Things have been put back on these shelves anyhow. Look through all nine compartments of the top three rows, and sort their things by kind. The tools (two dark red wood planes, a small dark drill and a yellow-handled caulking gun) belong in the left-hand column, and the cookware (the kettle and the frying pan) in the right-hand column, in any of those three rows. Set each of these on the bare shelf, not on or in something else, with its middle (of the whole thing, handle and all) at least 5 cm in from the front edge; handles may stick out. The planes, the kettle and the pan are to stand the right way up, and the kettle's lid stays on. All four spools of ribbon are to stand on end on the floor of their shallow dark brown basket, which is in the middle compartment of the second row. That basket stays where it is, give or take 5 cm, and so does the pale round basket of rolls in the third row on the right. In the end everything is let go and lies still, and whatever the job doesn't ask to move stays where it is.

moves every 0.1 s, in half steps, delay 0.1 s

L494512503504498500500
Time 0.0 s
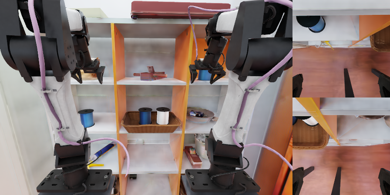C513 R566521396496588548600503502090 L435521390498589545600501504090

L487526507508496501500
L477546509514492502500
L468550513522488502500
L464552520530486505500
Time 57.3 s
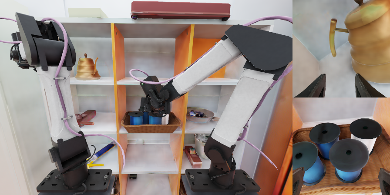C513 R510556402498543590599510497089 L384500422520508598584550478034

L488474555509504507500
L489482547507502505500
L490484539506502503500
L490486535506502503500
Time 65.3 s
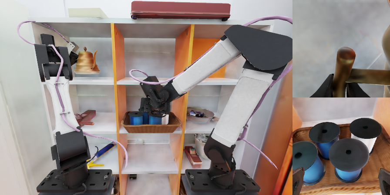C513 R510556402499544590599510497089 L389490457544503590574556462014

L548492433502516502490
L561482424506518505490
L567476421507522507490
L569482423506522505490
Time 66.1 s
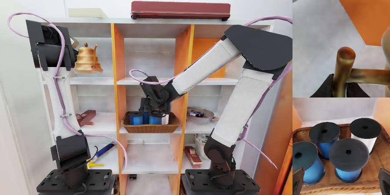C513 R510556402499544590599510497089 L406488434553503584569555454014

L539514458495514493490
L543520455491514491490
L552526446487514486490
L539520460487512488490
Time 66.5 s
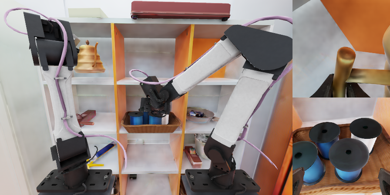C513 R510556402499544590599510497089 L413487425557503582567556451014

L546514463489512489490
L552516468487512488490
L564526465485512486490
L551524476485512488490
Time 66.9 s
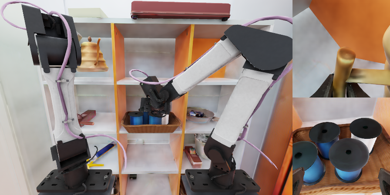C513 R510556402499544590599510497089 L421485417560503580566555449014

L559522478485510488490
L562522483483504488490
L562528485481502486490
L568524490483498488490
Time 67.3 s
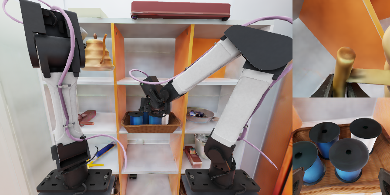C513 R510556402499544590599510497089 L432483410563503578563556446014

L567520498483496490490
L564524505481494488490
L563524515481490490490
L562526521483488490490
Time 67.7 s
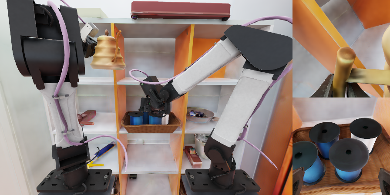C513 R510556402499544590599510497089 L447481404564503577562558446014

L561526529485486492490
L558522537489482495490
L557516547490478497490
L541516549492478497490
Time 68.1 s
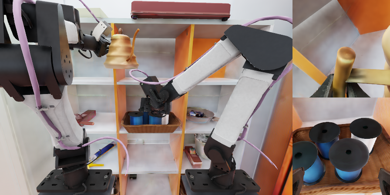C513 R510556402499544590599510497089 L462480402564503577562558447014

L535510564498474496490
L536504575504470496490
L522500573506472497490
L527490582511470495490
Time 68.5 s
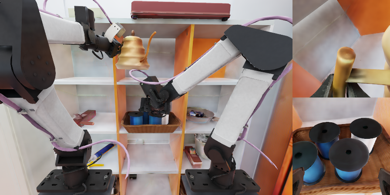C513 R510556402499544590599510497089 L473481405560504580564558450014

L528484594517464494490
L534482609519456490490
L537478613523454489490
L514472590521460488490
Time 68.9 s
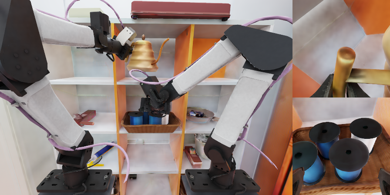C513 R510556402499544590599510497089 L481484414551503586568559457014

L502462593526456485490
L504450593530454483490
L508442585532460482490
L516446586530462481490
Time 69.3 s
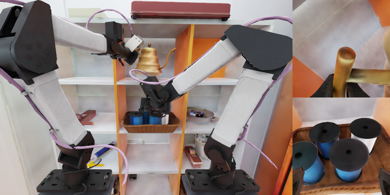C513 R510556402499544590599510497089 L485489426534504594575560470014

L512440586533462480490
L507420565537468478490
L505418559539470478490
L506422553537472476490
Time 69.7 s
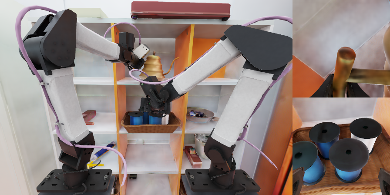C513 R510556402499544590599510497089 L488496437521506598577560480014

L510420553537474476490
L512426550535476478490
L508430539533478478490
L506434533533478480490
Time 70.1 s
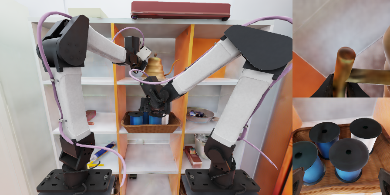C513 R510556402499544590599510497089 L489497444510503599579560490014

L507436529531480479490
L509440527530482481490
L509470523517488490490
L508500521506492499490
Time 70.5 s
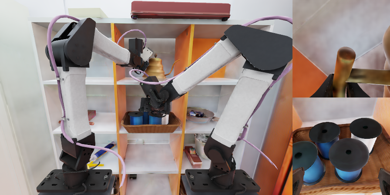C513 R510556402499544590599510497089 L489497447503502600581559497014

L510514519500496504490
L510532521493496509490
L511548523488498513490
L513564526484498520490
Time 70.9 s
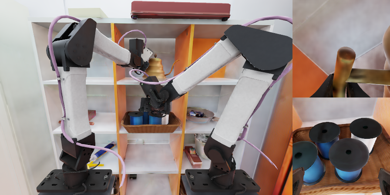C513 R510556402499544590599510497089 L489498447501502600581558498014

L517580528481500526490
L519580528481500526490
L519578526481500526490
L519578526481500526490
L519578526481500526490
L516542520490498515521
L513506514500498504520
L511506513500498502517
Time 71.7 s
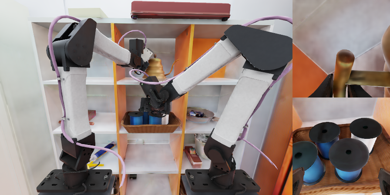C513 R510556402499544590599510497089 L489498447501502600581558498024

L510510515
L510516515
L510516515
L510516515
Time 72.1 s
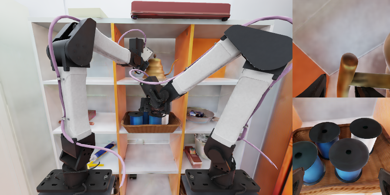C513 R510556402499544590599510497089 L489497447500502600582558499033

L510516515
L510514515
L509514511
L507514507
L508514503
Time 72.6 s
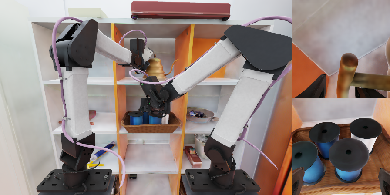C513 R510556402499544590599510497089 L489497448499502600582558500033

L506512503
L504510500
L502508500
L500508500
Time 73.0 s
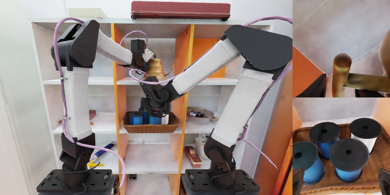C513 R510556402499544590599510497089 L490498449500502600581558499033

L500508500
L500508500
L500506500
L500506500
L500506500
L500506500
L500506500
L500506500
L500506500
L500506500
L500506500
L497498477
L493488455498498498500
L490486430
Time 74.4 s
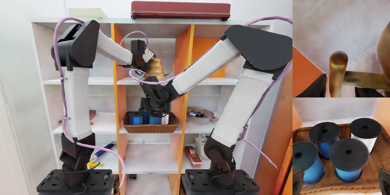C513 R510556402499544590599510497089 L490499448500503600581559498033

L486472412498496496500
L483470403499494494500
L479474403495492493500
L477482417494490495500
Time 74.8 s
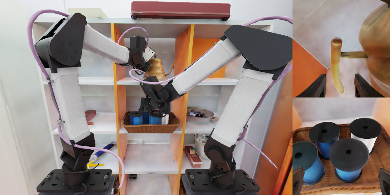C513 R510556402499544590599510497089 L491498436501505600581559496033

L475480419494490497500
L475478417492490499500
L476474411492490501500
R494486499504502502500 L477454415494490499500
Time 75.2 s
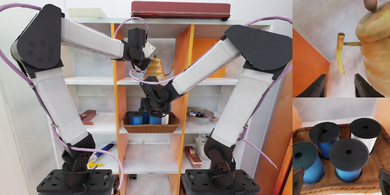C513 R510556402499544590599510497089 L491495423501507600581559495033

R490474499507502505500 L476440425496490498500
R486460498509504507500 L477426433498490496500
R490458503511506507500 L476432447500490496500
R481426504519510514500 L482416450500490498500
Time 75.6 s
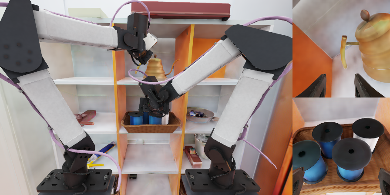C513 R508555401497543590599510498089 L492488412501509600580559494033

R474402501522514517500 L492406451496490500500
R464368502530518523494 L499388452498490498500
R462350502533522528494 L499392458498490500500
R467350510533526528477 L494416467496488504500
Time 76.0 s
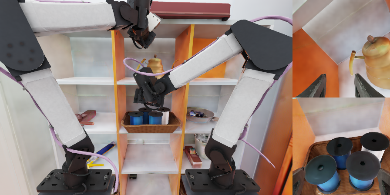C513 R501541401496532595598519498085 L495470405501507600582557495033

R468360516529528525480 L495428475495488507500
R472386531524528523470 L492446481495490507500
R478406538520526520480 L490462483497492508500
R481418540518524518490 L486470484497492506500
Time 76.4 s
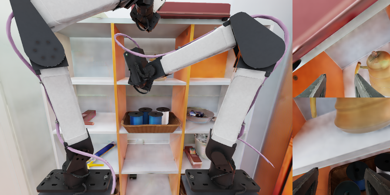C513 R492521404502518598594534492050 L498456401500506600582557497033

R490440531513518514500 L485480488497492506500
R488440539514518516494 L487478490500494504500
R486440551514518518494 L487480490500494504500
R481434564516520520500 L489476489500494504500
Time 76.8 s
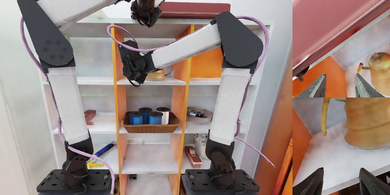C513 R488512410508512599590541488041 L498453400498507600581558497033

R489450547512514515500 L489478491
R491454543511514513500 L485488492
R493458542511512511500 L483496494500496504500
R489456547511512513500 L483496494
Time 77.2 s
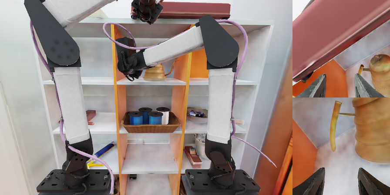C513 R484506417514507599586549485039 L499451400498507600581558498033

R491464541509512509500 L485496494
R497474528507508507500 L485496494
R500478522506508505500 L485496494
R501480522506508505500 L487496494
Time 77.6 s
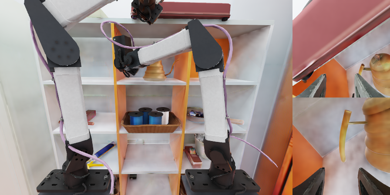C513 R481502423517504598582555483039 L499451400498507600580559498033

R499478524506508505500 L489496495
R499480524506506505500 L490494497
R500482522504506502500 L494496497
R500482522504506502500
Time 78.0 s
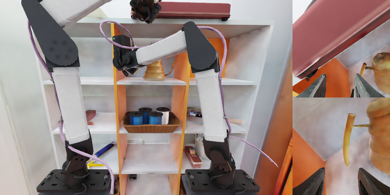C513 R480500426519502598580557483039 L497450399497507600580559499033

R500482522504506502500
R502486516
R505490513
R505492509
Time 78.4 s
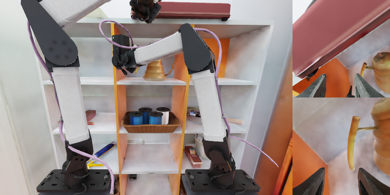C513 R479498428521501598579559483039 L497450399497507600580560499033

R505492509
R505492509
R505494509
R505496507
R502498502
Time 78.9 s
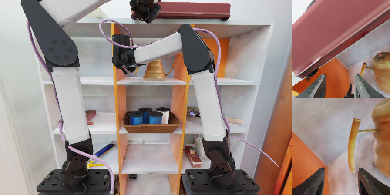C513 R479498428522501598579559482039 L497450399497507600580560499033

hold
hold
hold
hold
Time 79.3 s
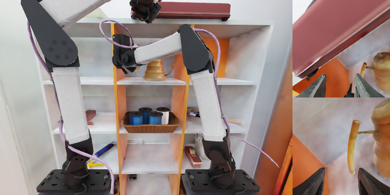C513 R480497429522500597579558481039 L497450399497507600580559499033

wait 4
R508504517
R516508534504498500500
R523510549
R524514555506496499500
R518520556506494497500
R510524555507492495500
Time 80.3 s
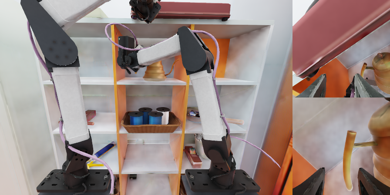C513 R485497436525498597578560481039 L497450399497506600580559499033

R506522555507490495500
R506516555509490495500
R503510549509490495500
R499506542509490495500
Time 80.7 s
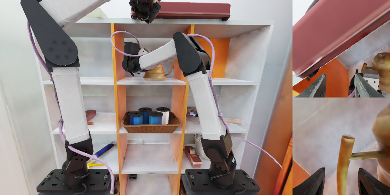C513 R488499445524494597579560484039 L497450399497506600580559499033

R495502526506492497500
R492496513504492498500
R492492503504494500500
R494490501504494500500
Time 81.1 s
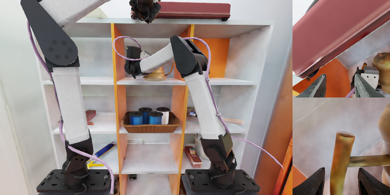C513 R489501449523492597580558486039 L497450399497506600580559499033

R494492501
R494494501
R496496502
hold
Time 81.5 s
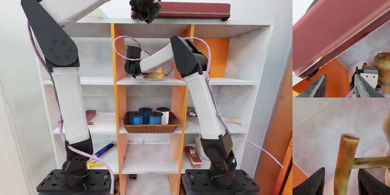C513 R488500449521491597580559488039 L497450399497506600580559499033

R500498502500498500461
R502500500500500500461
R502500500498500500483
R502498500500500504487
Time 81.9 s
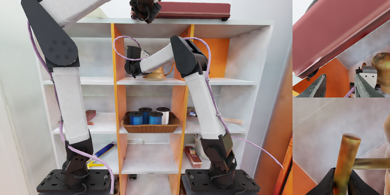C513 R488500449520491598581557489014 L497450399497506600580559499033

R502498500501500506487
R502498498501500506487
R502498498501500506490
R502498498501500506490
R502484498
R502470498
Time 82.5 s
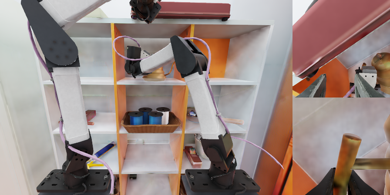C513 R487500449520491598582556488014 L497450399497506600580559499033

R502444498
R500422498
R498430496
R501442492503500492490
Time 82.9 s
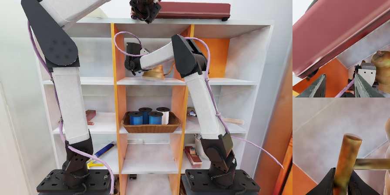C513 R487497450521494598578562488013 L497450399497506600580559499033

R503456488503500490490
R503460488503500488490
R503454488505500491490
R503452488507500491490
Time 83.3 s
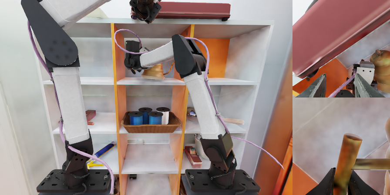C513 R487496451520495598578562487013 L497450399497506600580559499033

R505452489507500491490
R505458491507500491490
R507464491505500491490
R507470493505500493490
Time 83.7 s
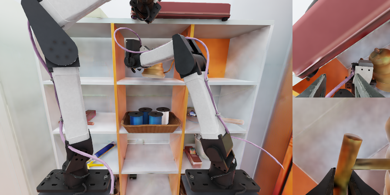C513 R487494451521494598579560487013 L497450399497506600580559499033

R505474493504500496490
R505478493
R505480493
R505484494
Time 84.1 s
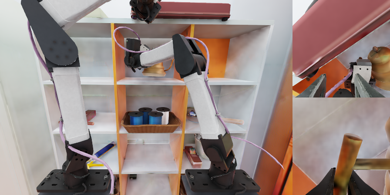C513 R487493450521492598581558487013 L497450399497506600580559499033

R505486494
R504488496
R502494498
hold
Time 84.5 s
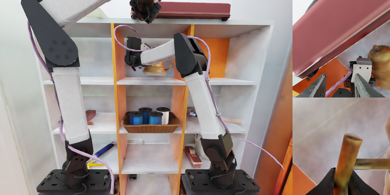C513 R488490450521491597580558488013 L497450399497506600580559499033

R496504502
R496506502
R498506502
R498506502
R498506502
R506518479498510498490
R517530454499520494490
R530538429499528492490
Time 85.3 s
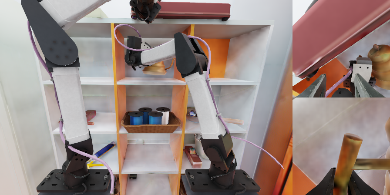C513 R489490449522491597580559488013 L497450399497506600580559499033

R536538414497530488490
R534524429499526492490
R546518431499524492490
R554520430497522490490
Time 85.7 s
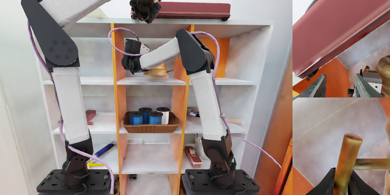C513 R492493437531489594580557480013 L497450399497506600580559499033

R557532426492522485490
R558534428490518485490
R558538432488514485490
R551542443488510483490
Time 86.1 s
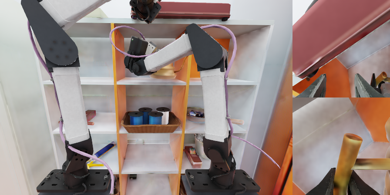C513 R501493425540488591577558474013 L497450399497506600580559499033

R554544452486510482490
R553548458484508480490
R544552467480506480490
R549552473478506477490
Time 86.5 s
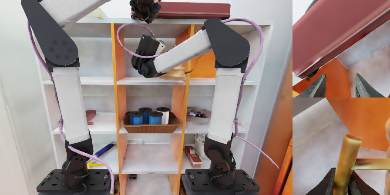C513 R513493416545489588575559469013 L497450399497506600580559499033

R554556482478506477490
R560566485475506475490
R536568498475506475490
R538566504477502475490
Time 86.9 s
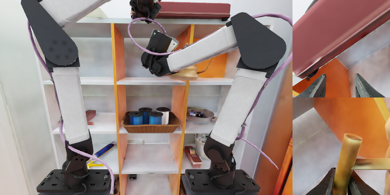C513 R525492409549490586572560466013 L497450399497506600580559499033

R541566509477498475490
R549570512477496475490
R557560514480496480490
R552558520480492482490
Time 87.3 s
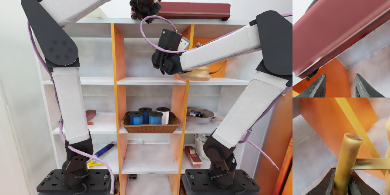C513 R538492406553491584570560462013 L497450399497506600580559499033

R551566526478490481490
R550566534478488483490
R550564540477486487490
R549562544479484490490
